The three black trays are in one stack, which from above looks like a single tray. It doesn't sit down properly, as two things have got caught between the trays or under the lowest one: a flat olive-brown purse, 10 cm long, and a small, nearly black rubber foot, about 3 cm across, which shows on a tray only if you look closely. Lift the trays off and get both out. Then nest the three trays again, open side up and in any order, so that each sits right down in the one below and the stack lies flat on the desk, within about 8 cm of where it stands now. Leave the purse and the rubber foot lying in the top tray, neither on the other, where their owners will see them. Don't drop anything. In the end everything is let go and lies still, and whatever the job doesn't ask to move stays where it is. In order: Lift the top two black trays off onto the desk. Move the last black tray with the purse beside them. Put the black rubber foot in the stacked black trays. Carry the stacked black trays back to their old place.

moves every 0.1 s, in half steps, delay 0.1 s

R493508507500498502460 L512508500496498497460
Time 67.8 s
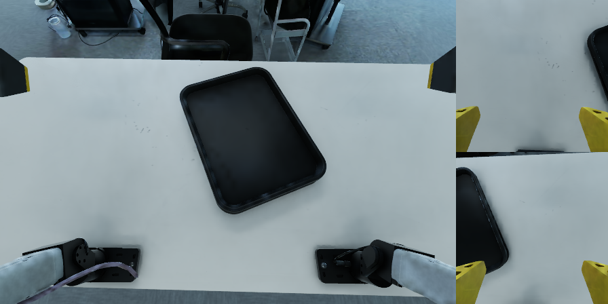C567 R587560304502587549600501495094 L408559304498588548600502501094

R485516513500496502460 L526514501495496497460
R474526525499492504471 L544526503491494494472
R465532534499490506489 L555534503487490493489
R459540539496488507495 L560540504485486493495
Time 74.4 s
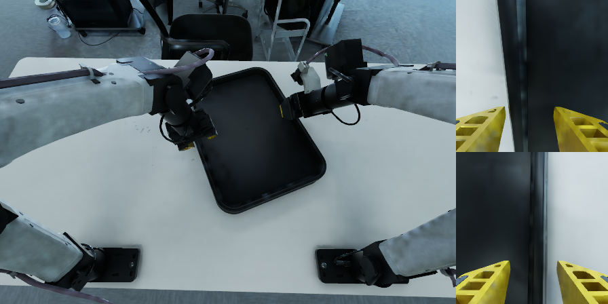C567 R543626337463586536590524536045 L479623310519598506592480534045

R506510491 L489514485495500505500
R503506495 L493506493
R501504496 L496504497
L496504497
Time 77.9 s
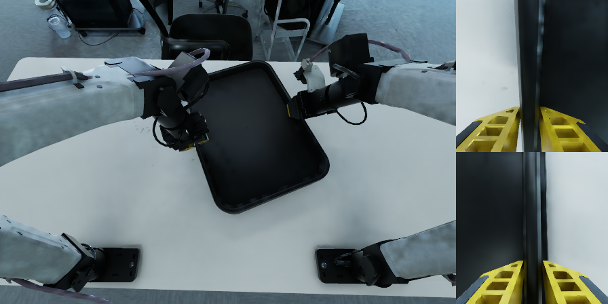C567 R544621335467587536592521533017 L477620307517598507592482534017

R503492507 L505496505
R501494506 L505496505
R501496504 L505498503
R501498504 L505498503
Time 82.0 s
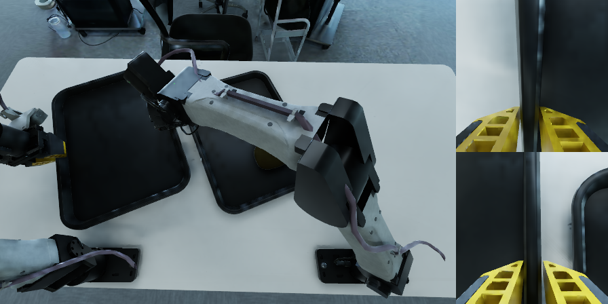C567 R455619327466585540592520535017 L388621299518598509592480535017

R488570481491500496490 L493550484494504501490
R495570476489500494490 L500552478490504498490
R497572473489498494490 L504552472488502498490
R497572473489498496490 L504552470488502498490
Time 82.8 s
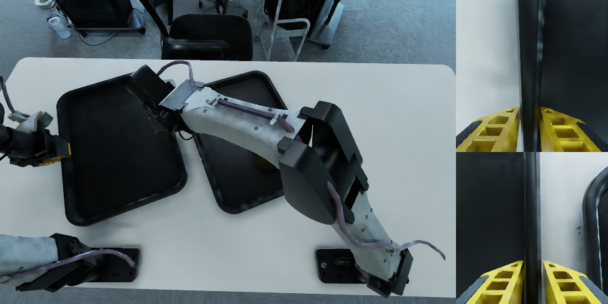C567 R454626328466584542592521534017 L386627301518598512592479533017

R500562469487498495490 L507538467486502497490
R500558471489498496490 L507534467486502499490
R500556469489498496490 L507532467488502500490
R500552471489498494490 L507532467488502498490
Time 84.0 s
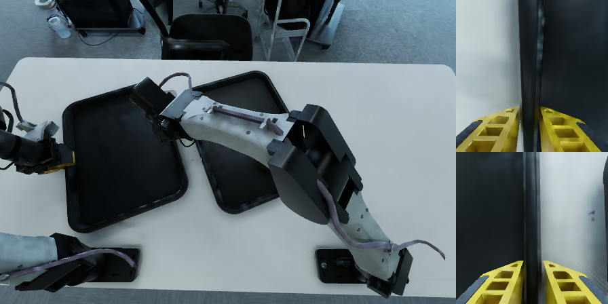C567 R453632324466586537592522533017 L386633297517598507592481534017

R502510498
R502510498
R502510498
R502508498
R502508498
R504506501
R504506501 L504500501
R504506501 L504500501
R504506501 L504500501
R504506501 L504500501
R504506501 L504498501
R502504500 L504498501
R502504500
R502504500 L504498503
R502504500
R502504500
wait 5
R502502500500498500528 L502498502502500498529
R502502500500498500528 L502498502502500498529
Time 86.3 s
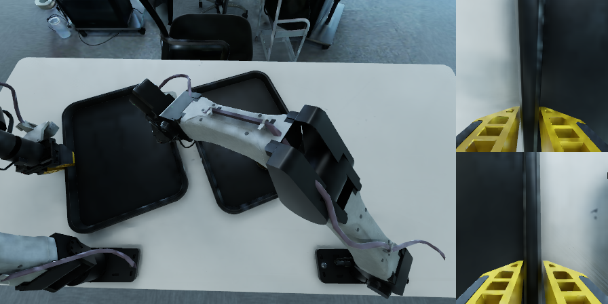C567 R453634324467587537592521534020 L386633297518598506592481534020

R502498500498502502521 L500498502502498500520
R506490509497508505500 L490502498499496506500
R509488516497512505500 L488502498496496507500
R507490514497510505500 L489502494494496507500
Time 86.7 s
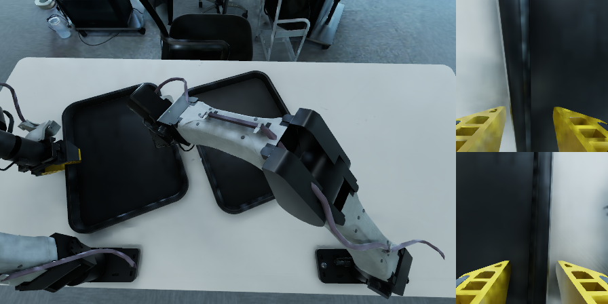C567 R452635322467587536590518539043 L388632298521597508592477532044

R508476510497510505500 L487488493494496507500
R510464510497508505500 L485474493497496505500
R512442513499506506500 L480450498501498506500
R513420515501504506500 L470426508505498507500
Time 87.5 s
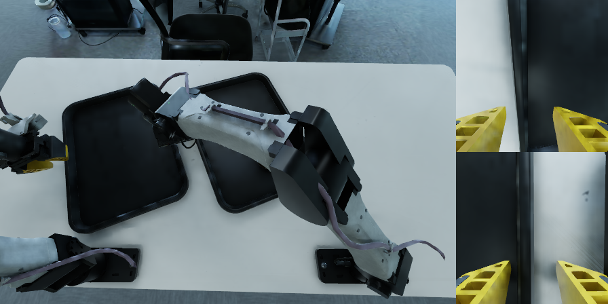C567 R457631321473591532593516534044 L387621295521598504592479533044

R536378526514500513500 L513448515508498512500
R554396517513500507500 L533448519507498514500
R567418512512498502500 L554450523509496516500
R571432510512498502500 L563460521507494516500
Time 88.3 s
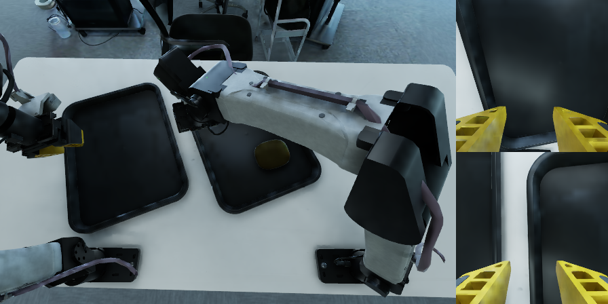C567 R475616323473589537593515533044 L405609300512599508595486528044

R577446512516498499500 L567490514502486513500
R578450510516498499500 L566492516503486513500
R578454508515496499500 L563490519505486515500
R578454508515496499500 L565488521507484516500
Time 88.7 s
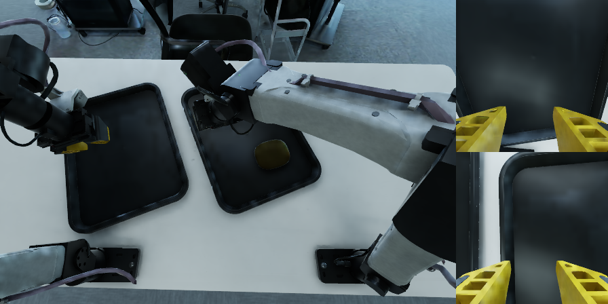C567 R488614324475588540594511534044 L420608301507599508596491527044

R578456510515496497500 L564484525507484516500
R576456507515496497500 L563482531509484514500
R576458507515498497500 L564482537509484514500
R576460505515498499500 L567486534507486514500
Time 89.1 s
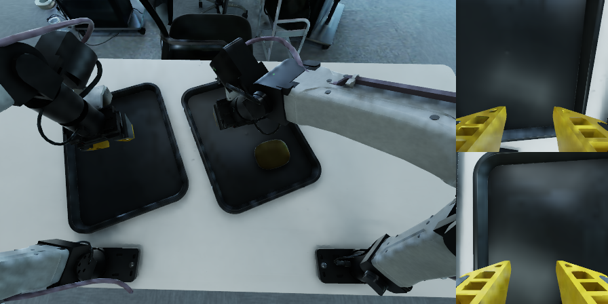C567 R500612324478587543594507534044 L433607303501600509596496528044

R578460508516498499500 L567486534507486514500
R576460505515496497500 L567484532507486514500
R576462505515496497500 L567484534507486514500
R575464505515494497500 L570486535509488514500
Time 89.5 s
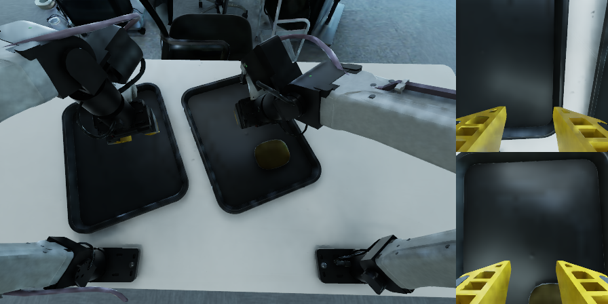C567 R514610325480586547594503533044 L447605306496599511596501529044

R575466503513494497500 L570486535509488514500
R571466500513494497500 L571486533509488514500
R569466500513494498500 L570486535511488515500
R565468501513492498500 L569488534511488515500
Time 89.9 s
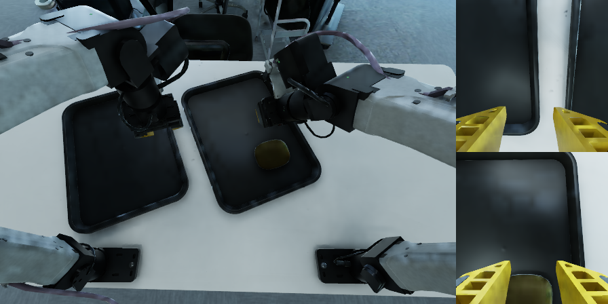C567 R525608325484585550595499532044 L458604308490599512595506529044

R545472501510492500500 L545492530510490510500
R537474499510492500500 L539494530511490508500
R533474499510492502500 L533492527508492510500
R535474499510494502500 L540492526508494510500
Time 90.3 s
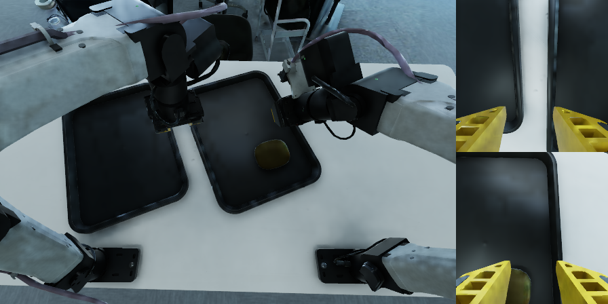C567 R535607326486584552594496533044 L468603311485598513594510531044

R528472502510494502500 L534496523507494507500
R522474500510494502500 L526496524507494506500
R518476500508494502500 L520496522507494506500
R515476499507494504500 L518498520507496506500
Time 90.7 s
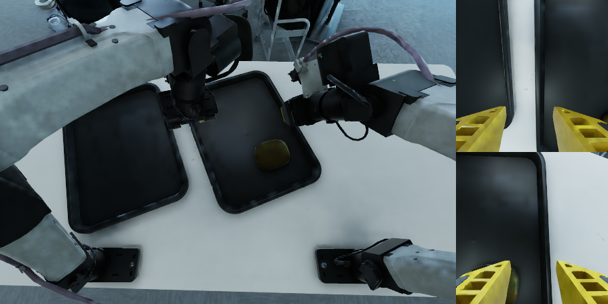C567 R541606326487583554594494533044 L475602313483598514594512532044

R513476498507496504500 L519498518507496507500
R515478499507496504500 L517498518507496507500
R515478499507496504500 L516500520507496506500
R510478500507496504500 L511500518507498506500
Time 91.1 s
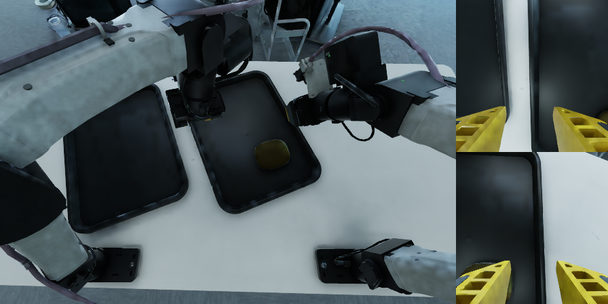C567 R544606326487583554594493533044 L478601313481597514593513533044

R504476499507496504500 L505500517505498505500
R500478500507496504500 L501500515505498505500
R500478500507496504500 L501502515505498505500
R500478500507496504500 L501502515505498505500
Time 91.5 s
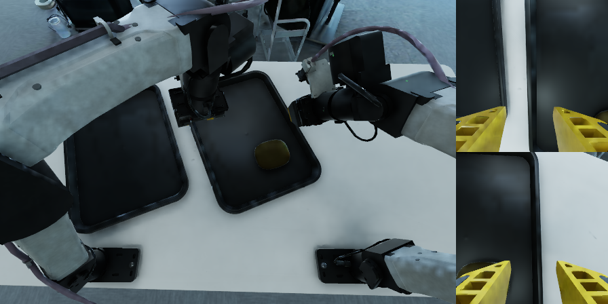C567 R545606326487583554594493533044 L479601314481597515593513533044

R500478500507496504500 L501502515505498503500
R500482500505498503500 L500502512
R498490500 L498500508
L499500506
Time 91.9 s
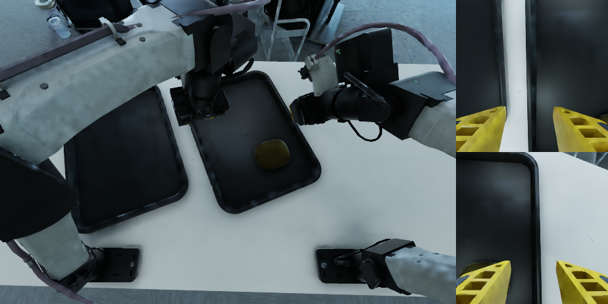C567 R545603326485581557594493534044 L479601315479596516593515534044

hold
hold
hold
R502514500 L500514500
R504528503 L498528500
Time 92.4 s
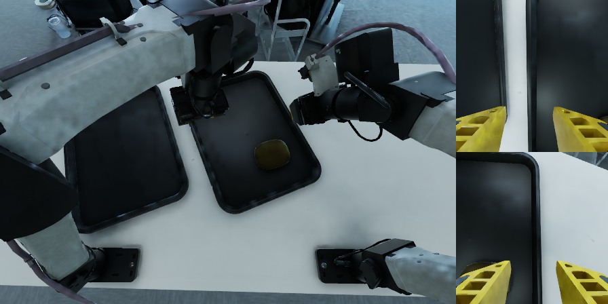C567 R545603326485581556594493535044 L479601315479596517593515534044

R508552502500498500500 L493552494500498502500
R510568502 L484570487497498505500
R512588500 L480578486497498504500
R510598500493498496500 L480576486
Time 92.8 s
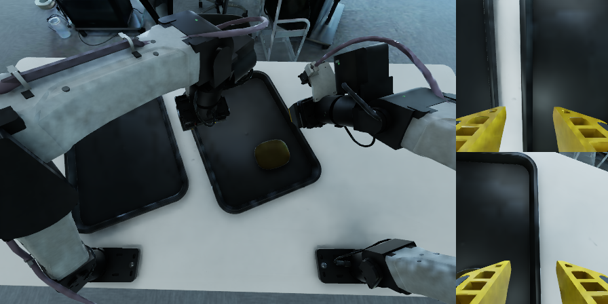C567 R546609327484578560594493534044 L480610316479596518593514535044

R507580495491498496500 L481550484
R506572493491498496500 L480540486
R502562500494498499500 L486536491
R504566499492500498500 L484538491
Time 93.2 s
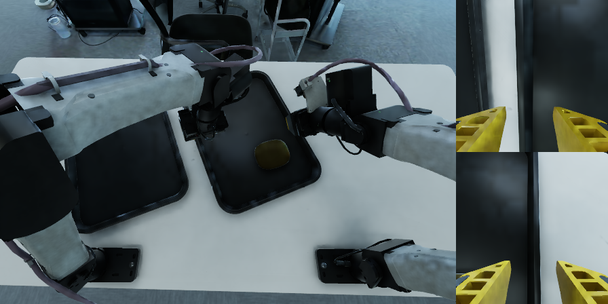C567 R547619328484578560593493535044 L478621315479596517593514535044

R504556493490500498500 L484526491
R504548493492500498500 L484524489
R503542496494500499500 L486524491
R503544496493500496500 L486524491
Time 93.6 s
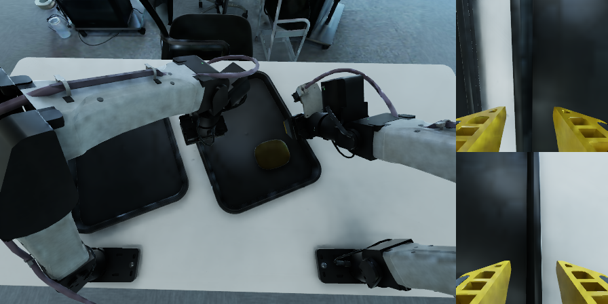C567 R547624328483578560593493535044 L478625315479596518593514535044

R503544495493500496500 L484524491
R503540496492500498500 L484526489
R503540495492500498500 L484526489
R503540495492500498500 L484526491
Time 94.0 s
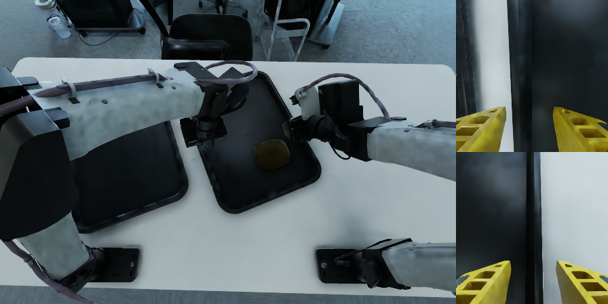C567 R547628329483579560593493535044 L478627315480596518593513535044

R503536495493500496500 L484524491495498503500
R503530495493500496500 L484520491495500505500
R503526495494500499500 L484518491495500505500
R503522495 L484516491
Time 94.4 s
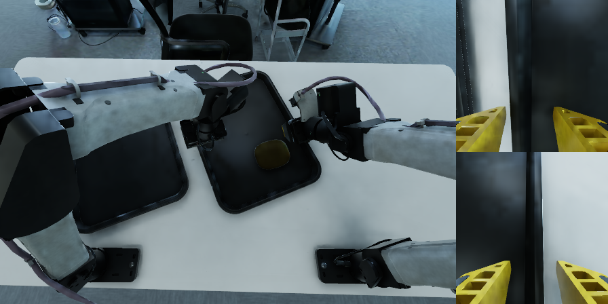C567 R547630329484579559593493535044 L478629315479596518593513535044

R504524493494500499500 L484514491
R501520494 L484514491
R500510498 L487512493
L492506498
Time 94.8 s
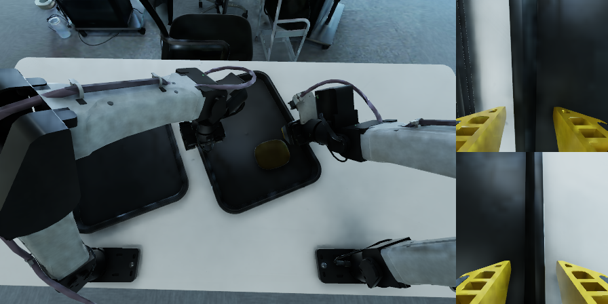C567 R548633328484580557593493536044 L477630314478596517593515535044

L496502501
hold
hold
hold
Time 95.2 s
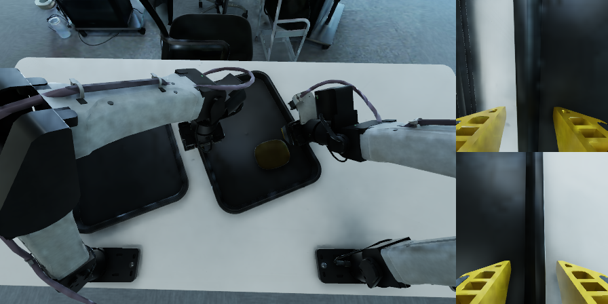C567 R548633328484580557593493536044 L476630314478596517592515535044

hold
R500500500500500500460 L500500500500500500460
R500500500500500500460 L500500500500500500460
R500500500500500500480 L500500500500500500481
R492500498500498500485 L504502501500500498484
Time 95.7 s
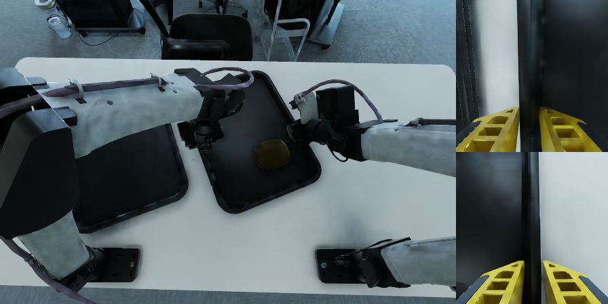C567 R548633328485580558594493535017 L475630313477596516592516535018

R494500499500498500485 L504502501500500498484
R496500499500500500485 L502500500500500498484
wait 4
R498488500498500498490 L502492500
R498474498 L502484500499500496490
R498456500497500493490 L504474501498500491490
R497436504500498492490 L504462501498500489490
R496438509506496491490 L504464499498498489490
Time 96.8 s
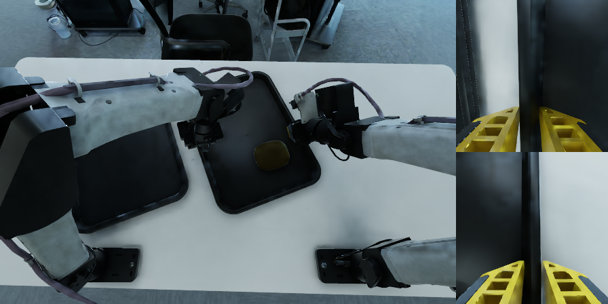C567 R549632326486583553594494533016 L476630313478596515593516533018

R495446515511494494490 L505464505502496492490
R492452519513494497490 L502464509505496495490
R490454518513494497490 L502464509505496495490
R490454518515494499490 L502464509505496495490
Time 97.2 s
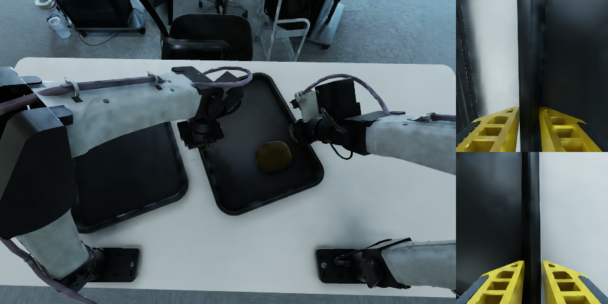C567 R550631325489585551594493533016 L476630313480597514593514533018

R490454518515494499490 L502464509505496495490
R492456521515494499490 L504468511507496495490
R492462519513494498490 L504474511507496495490
R493476515509494498490 L505484507505498497490
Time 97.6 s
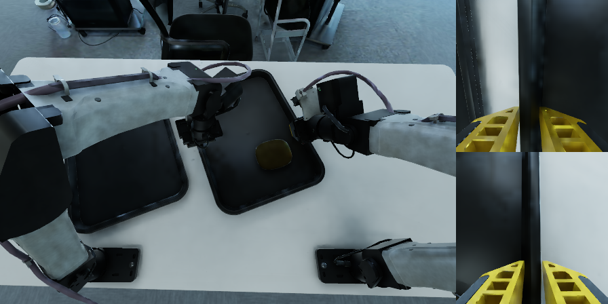C567 R549627326488584554594492533016 L476627313481597514593513534018

R494490507504496499490 L504492501
R496498501 L504498499
R496500499 L504500499
R496500499 L504500499
L504500499
L504500499
L504500499
hold
R484498499 L488496498
R470494496 L474494497
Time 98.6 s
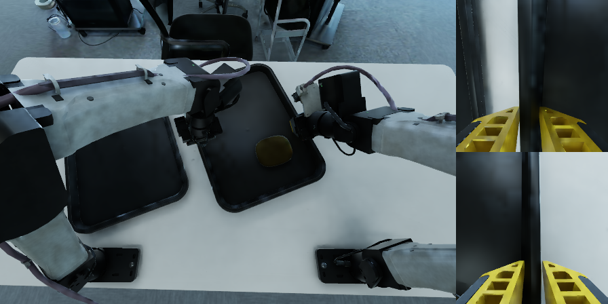C567 R549625328488582556594490534016 L476626314481597515593512535018

R448490494 L453490490
R435490489 L437490487
R426494485 L427494485
R422498484 L423500486
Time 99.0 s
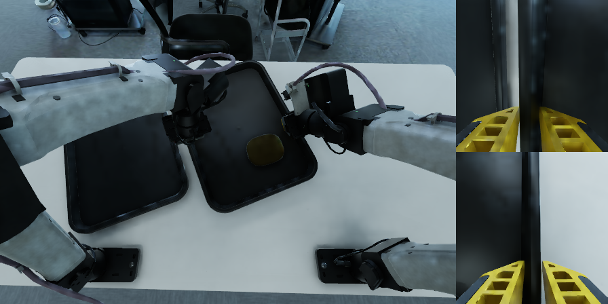C567 R541622328488581558593489535016 L468623313481597516592512537018

R418508481492502500490 L420506484496504499490
R414518481489502502490 L416514483494504501490
R412528480487502502490 L414520481494506501490
R413530478487502502490 L416520481493506503490
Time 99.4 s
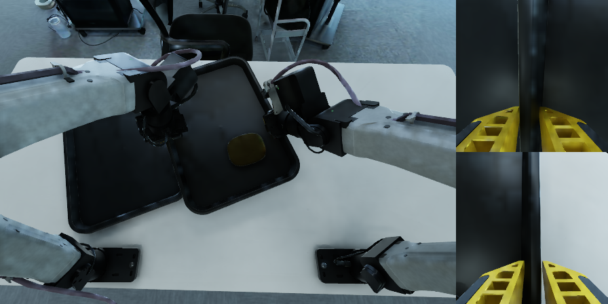C567 R529618327489580560593487535016 L456620312482597517592511537018

R415528479487502502490 L416518481493506503490
R415528479487502502490 L416518483493506503490
R415528479489502502490 L416520483494506501490
R413530478489504502490 L414520481494506501490
